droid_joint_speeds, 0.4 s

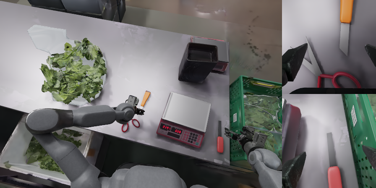R joints -39 -53 -20 127 126 -14 -1, 372 -487 159, 61 -7 -79, -11 -99 0, 88. L joints -65 -51 101 -121 -152 17 -48, 468 118 76, 43 -10 -90, -23 -97 0, 88. Camera 103 37 1076, 43 5 -90, 12 -99 0

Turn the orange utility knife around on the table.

[0.00, 0.00, 0.00, 0.00, 0.00, 0.00, 0.00, 0.00, 0.21, -0.15, -0.17, 0.30, 0.09, 0.08, 0.02, 0.00]
